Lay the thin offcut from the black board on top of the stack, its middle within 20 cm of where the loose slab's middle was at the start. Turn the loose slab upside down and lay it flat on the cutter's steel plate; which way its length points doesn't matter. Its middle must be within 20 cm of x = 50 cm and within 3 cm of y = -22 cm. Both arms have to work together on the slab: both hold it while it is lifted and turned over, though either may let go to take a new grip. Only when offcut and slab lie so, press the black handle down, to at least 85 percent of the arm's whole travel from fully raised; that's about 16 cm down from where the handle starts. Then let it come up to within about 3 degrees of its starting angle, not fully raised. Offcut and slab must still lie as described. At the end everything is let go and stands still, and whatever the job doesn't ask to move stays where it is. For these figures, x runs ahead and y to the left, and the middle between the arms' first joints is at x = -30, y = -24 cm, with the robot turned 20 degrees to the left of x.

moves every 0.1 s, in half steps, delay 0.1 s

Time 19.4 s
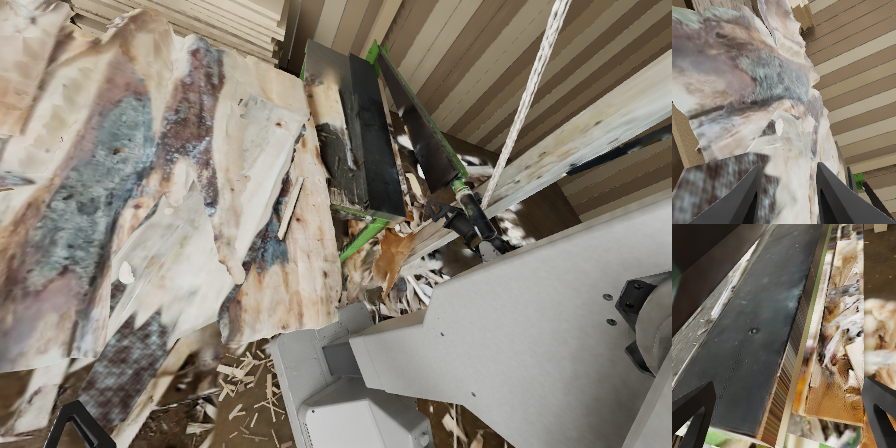C552 R641617367466537586592530524090e676593213 L456618239455509589536411527034e584590169

L518504453507494490500
L512498457505496493500
L509498463502496494500
L509498473504496495500
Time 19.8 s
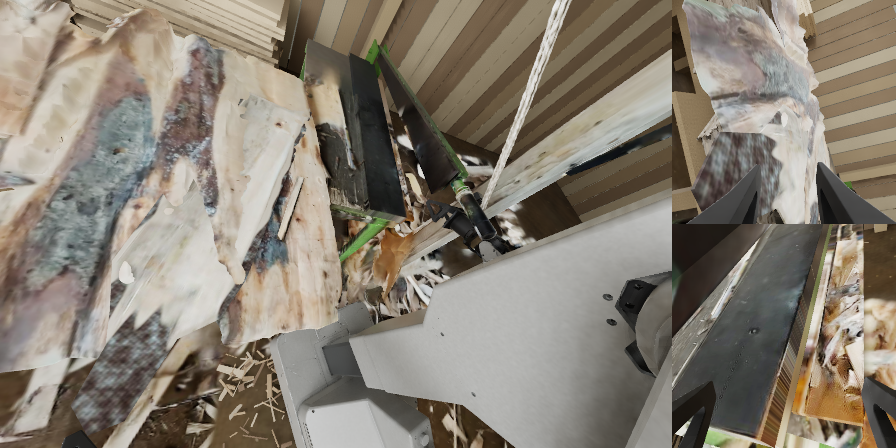C552 R641617367466537586592530524090e676593213 L459620232453509588529407525034e589589169

L509498480
L507498483503498497500
L505496483
L505496483503498499500
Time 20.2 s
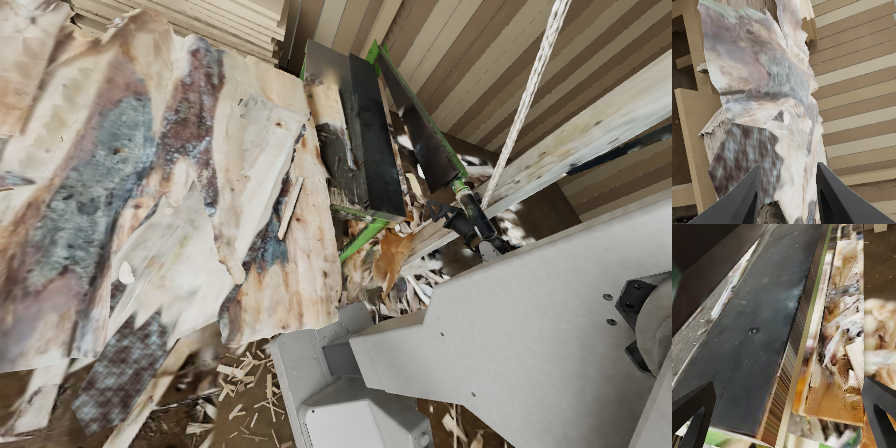C552 R641617367466537586592530524090e676593213 L460621228451509587526406524034e591588169

L505498483
L506496485503498497500
L504494491
L502494496
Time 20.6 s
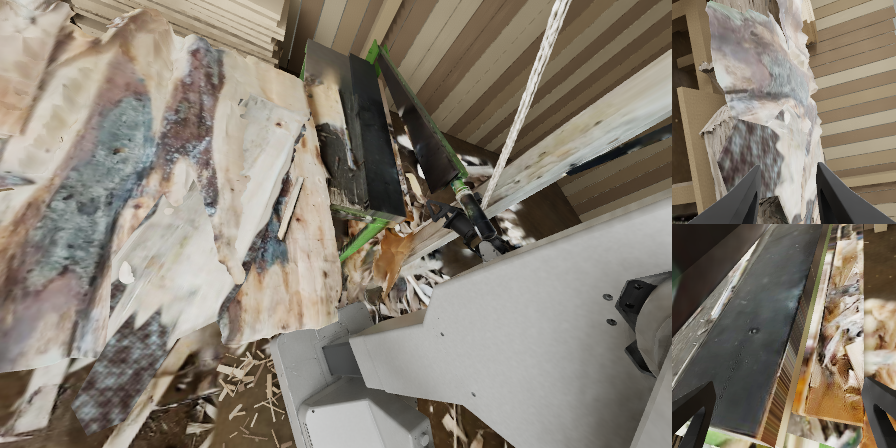C552 R641617367466537586592530524090e676593213 L461621226451508587524406523034e592588168

L503496499
L500494500
L500496500
L500496500
L502494501
L500494500
L500496500
L500496500
L500494500
L500494500
L500494500
L500496500
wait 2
L508514501506500496519
L516530503512500492519
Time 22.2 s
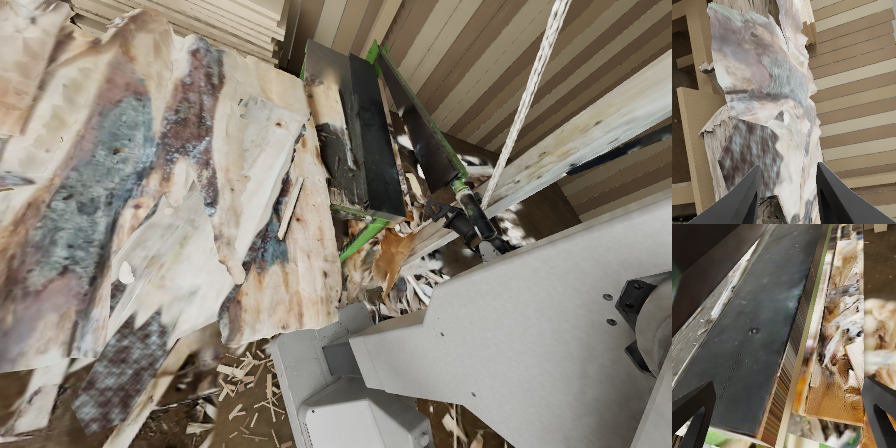C552 R641617367466537586592530524090e676593213 L461621225450508586523405522038e593588169

L524554506521500485512
L531570509528500481500
L520552509519498486500e497504503
L501538533515498489500e483508504
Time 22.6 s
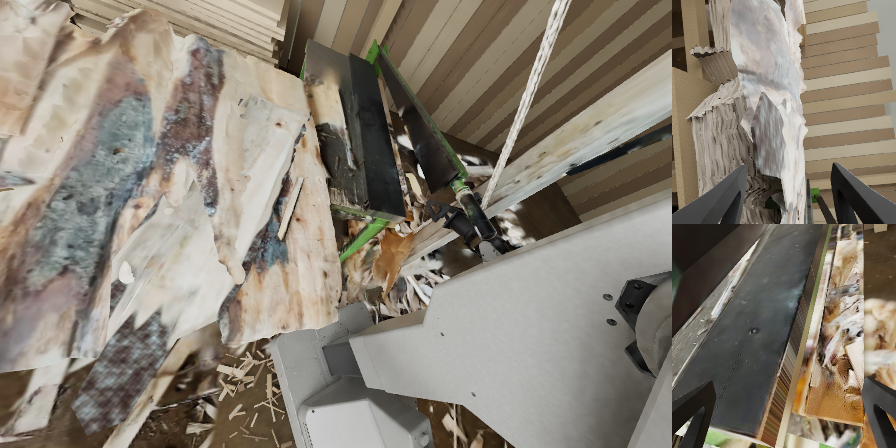C552 R641617367466537586592530524090e676593213 L466631225451501587514401509052e593589170

L488526549514500493500
L483516534508500497500
L479504539
L480500542e476506501
